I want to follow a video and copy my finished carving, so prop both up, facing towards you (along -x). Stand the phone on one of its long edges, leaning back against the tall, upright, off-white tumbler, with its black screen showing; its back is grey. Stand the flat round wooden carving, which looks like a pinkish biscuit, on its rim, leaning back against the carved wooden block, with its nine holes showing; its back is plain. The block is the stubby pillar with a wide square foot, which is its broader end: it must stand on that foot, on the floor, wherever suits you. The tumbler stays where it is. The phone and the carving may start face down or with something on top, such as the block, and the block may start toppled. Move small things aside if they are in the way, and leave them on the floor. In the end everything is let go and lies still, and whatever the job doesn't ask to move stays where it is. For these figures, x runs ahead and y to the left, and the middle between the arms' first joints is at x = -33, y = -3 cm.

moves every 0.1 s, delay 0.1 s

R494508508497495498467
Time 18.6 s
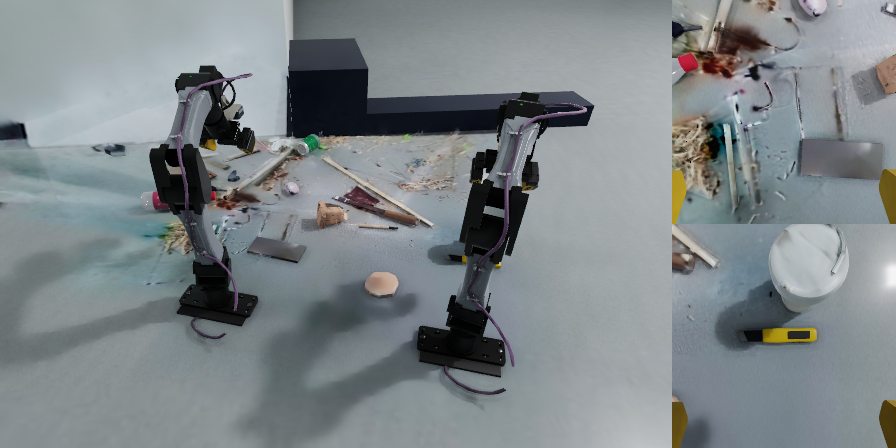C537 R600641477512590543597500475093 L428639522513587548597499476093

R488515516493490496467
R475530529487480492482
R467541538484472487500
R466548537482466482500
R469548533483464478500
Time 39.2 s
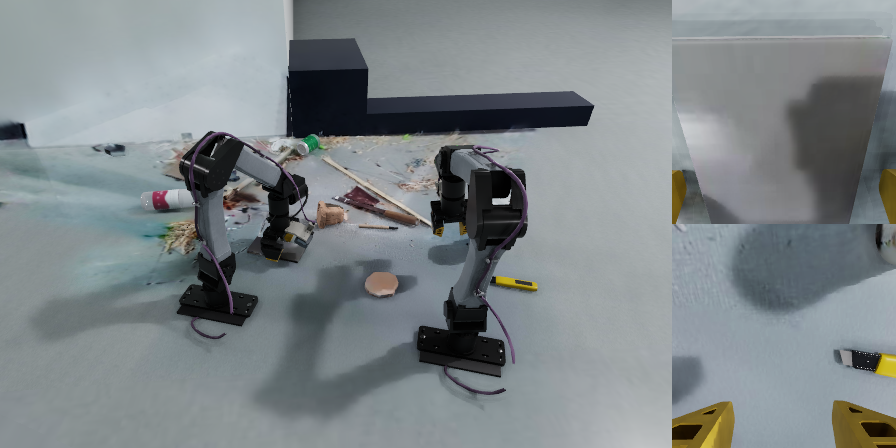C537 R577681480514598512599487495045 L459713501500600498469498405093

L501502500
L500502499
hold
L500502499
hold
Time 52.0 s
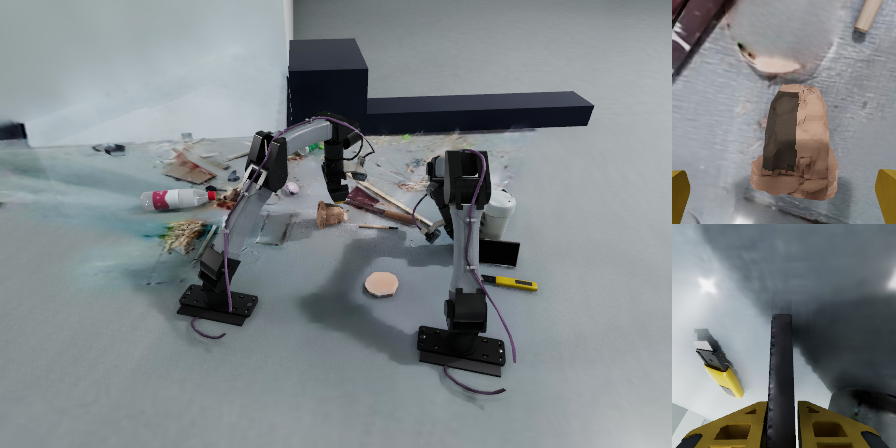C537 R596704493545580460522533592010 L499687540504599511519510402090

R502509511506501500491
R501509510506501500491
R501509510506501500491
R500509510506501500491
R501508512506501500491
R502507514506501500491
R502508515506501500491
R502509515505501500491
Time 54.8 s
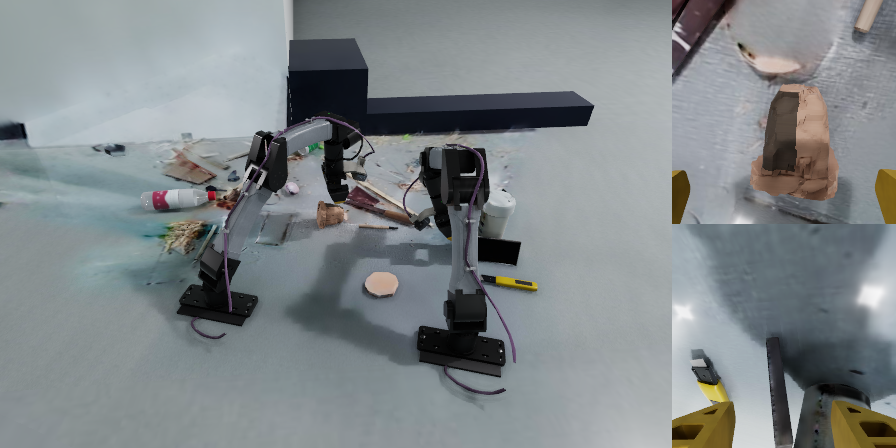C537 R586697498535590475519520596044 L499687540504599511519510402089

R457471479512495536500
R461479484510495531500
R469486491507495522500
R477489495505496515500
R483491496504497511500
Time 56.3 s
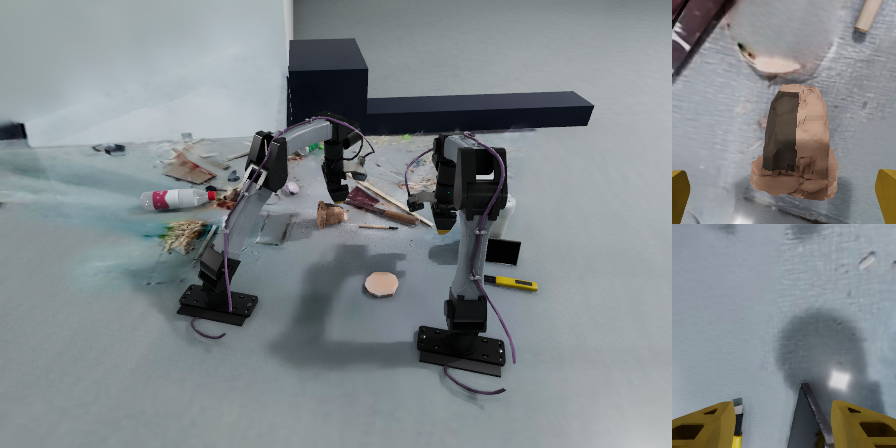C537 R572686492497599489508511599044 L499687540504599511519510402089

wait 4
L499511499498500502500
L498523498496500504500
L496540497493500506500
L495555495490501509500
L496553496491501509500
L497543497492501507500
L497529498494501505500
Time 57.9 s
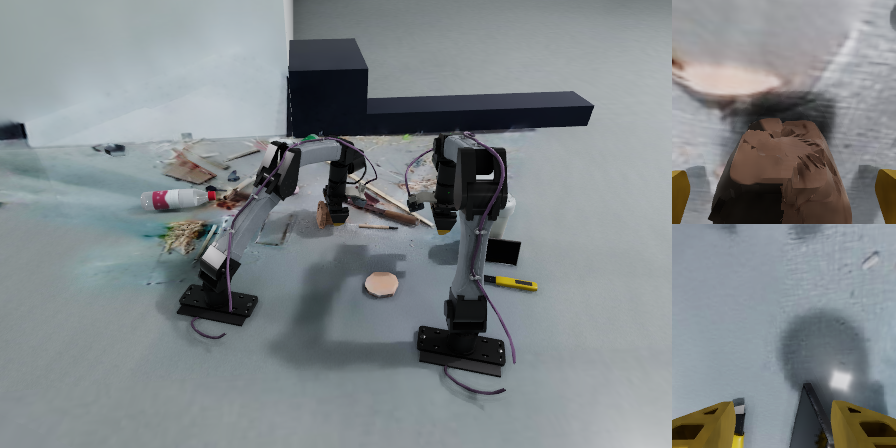C537 R572686491497599489508512599044 L498709539493600498519499402089

hold
hold
L497501497
L496502497498500502500
L497501497
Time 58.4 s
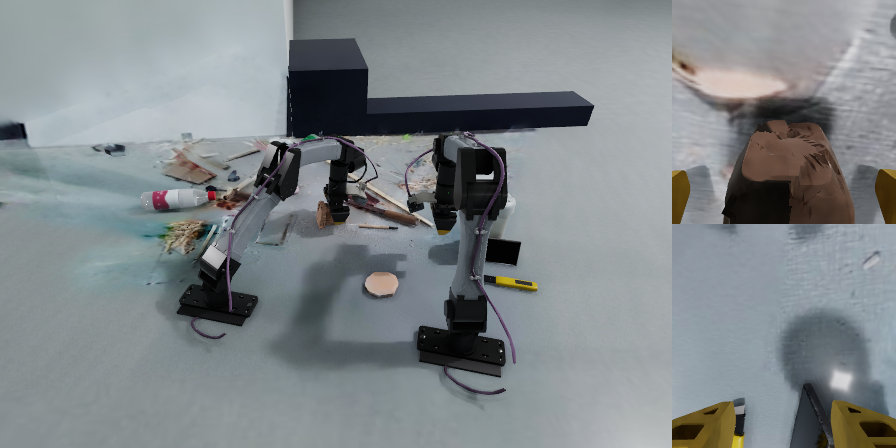C537 R572686491497599488508512599044 L498708539493600499519500402089

L498500499
hold
hold
hold
L500500500500501500460
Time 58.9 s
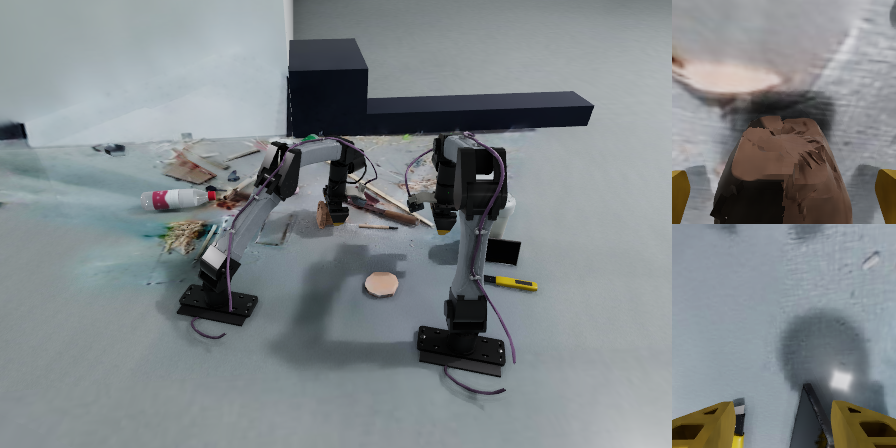C537 R572686491497599488508512599044 L497709539492600497519499402089

L500500500500501500460
L500500500500501500463
L500500500500500500480
L500500500500500500481
L500500500500500500481
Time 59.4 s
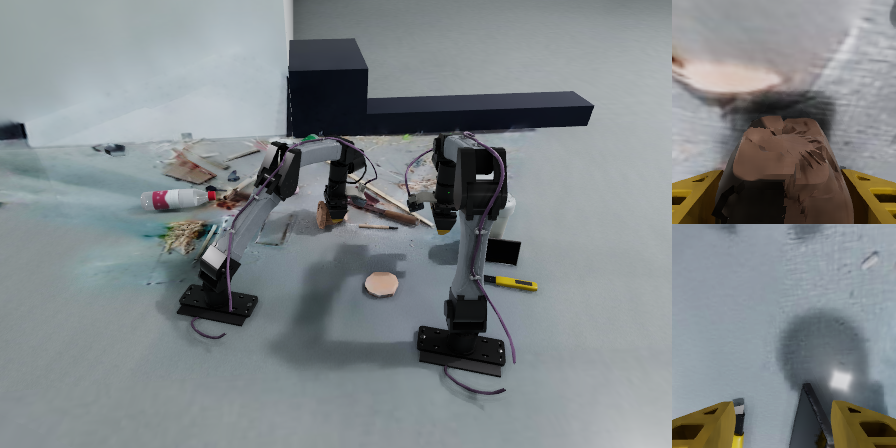C537 R572686491497599488508512599044 L497709539492600497519499402052

hold
L502488501505499498490
L503476503511497497490
L507460505522493492490
L513443509533490488490
L522434514542485480490
L533432518548484474490
L534441516548481469490
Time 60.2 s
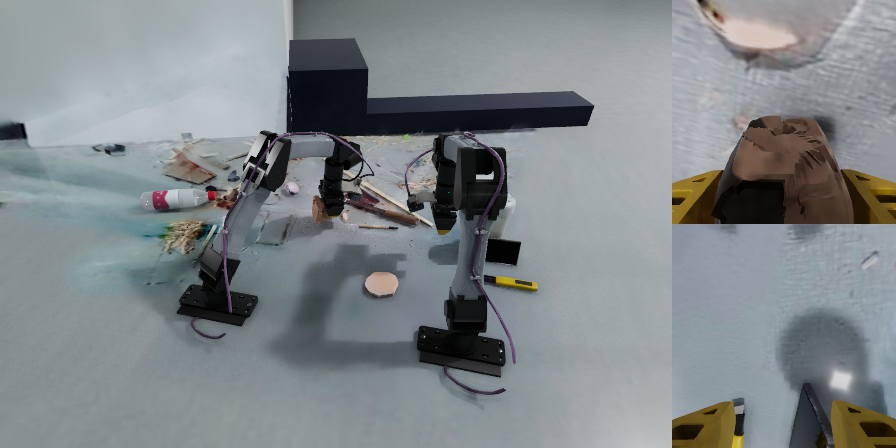C537 R572686491497599488508512599044 L495700537494598519526519405052

L531448516546480466490
L529454517543478463490
L530452518542478460490
L530451518540479457490
L529450515539480454490
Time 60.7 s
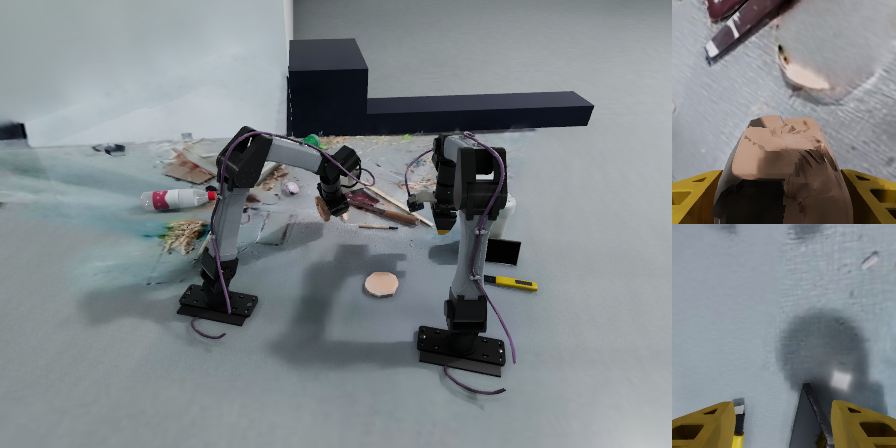C537 R572686491497599488508512599044 L499694536509582557549546426052

L526450512536481452490
L523448509534481451490
L519445505533482449490
L514443502532483447490
L507444497530484446490
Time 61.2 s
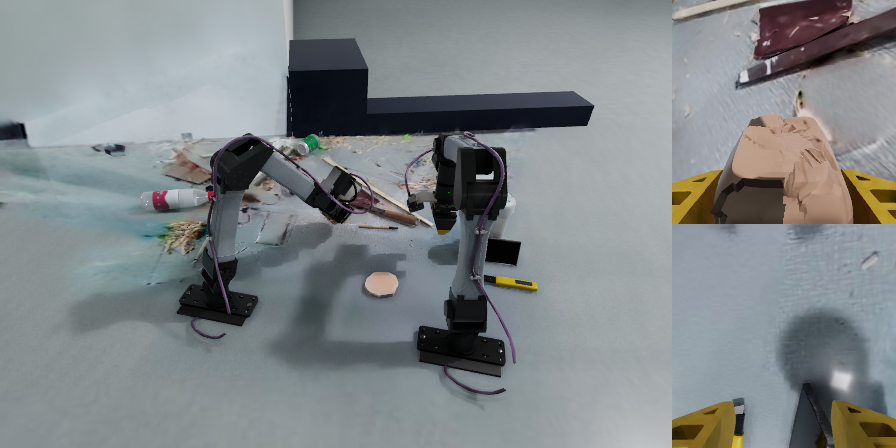C537 R572686491497599488508512599044 L502695536519556581575544452052

L501443493528485445490
L498454491524487449490
L497467490521489454490
L499481493517492463490
L500494494513494472490
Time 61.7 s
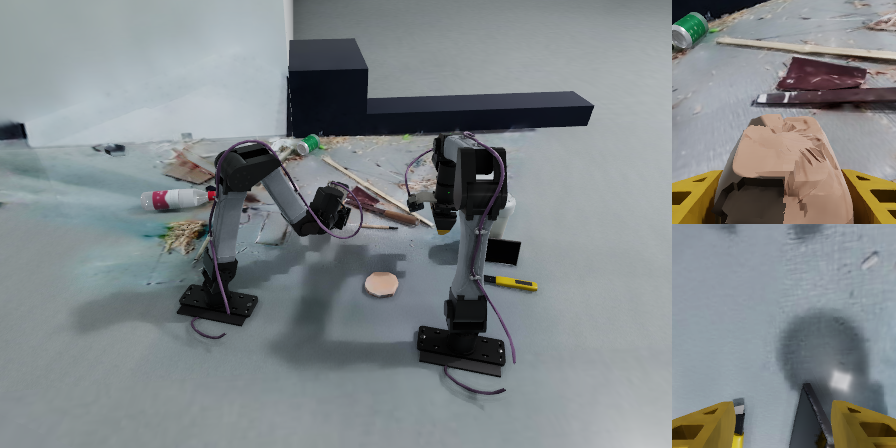C537 R572686491497599488508512599044 L500694532523529593593521471052

L502485496510496477490
L504474497509498479490
L503473496508499482490
L502475496507499484490
L502477495506499485490
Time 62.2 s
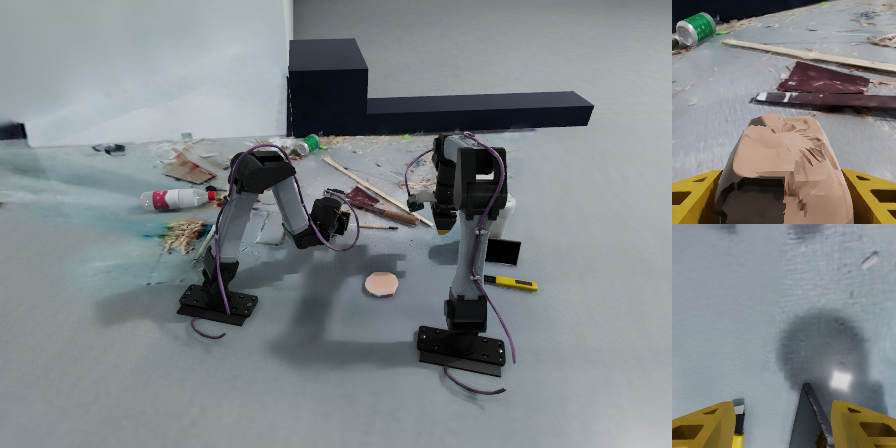C537 R572686491497599488508512599044 L499697532522522595596513475052

L502480495505500486490
L502481496505500488490
L503480498505500489490
L503481500505500491490
L503484501504500493490
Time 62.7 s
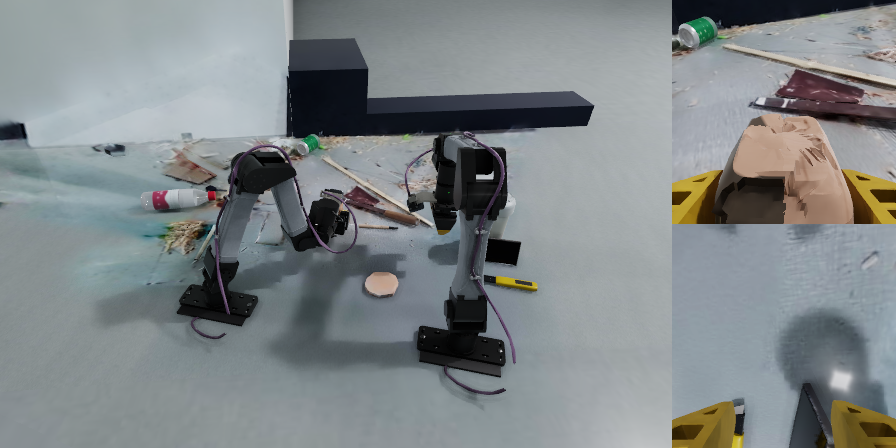C537 R572686491497599488508512599044 L499695531523518596597507475052

L501488501503500495490
L501492501
L500495500
L500497500
hold
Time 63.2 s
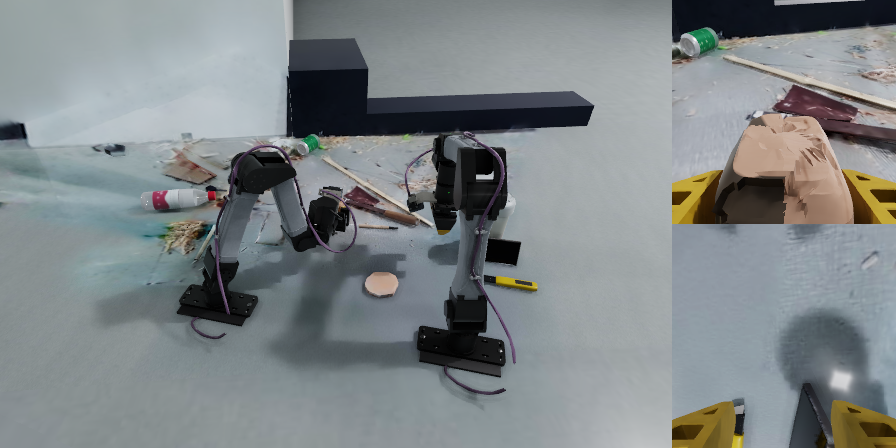C537 R572686491497599488508512599044 L500692531524514596597502476052

hold
hold
hold
hold
hold
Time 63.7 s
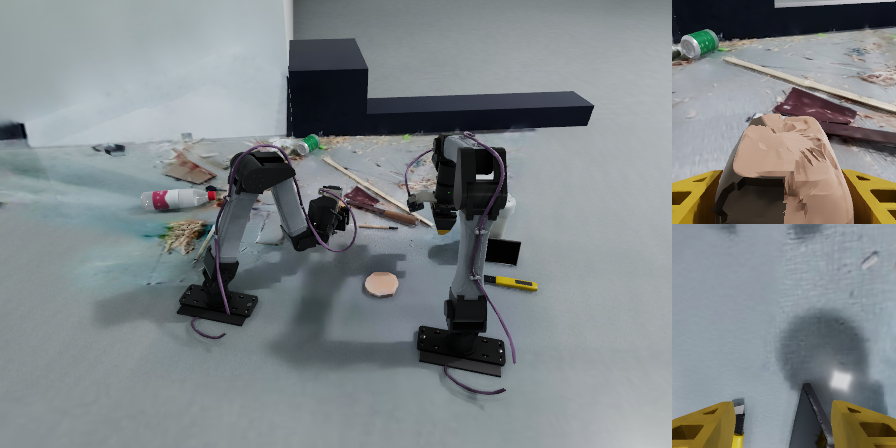C537 R572686491497599488508512599044 L500691531524513596597502476052

hold
L500509500
L500517500
L500522500
L500529500
L500530500498500503490
L500526500
L500518500
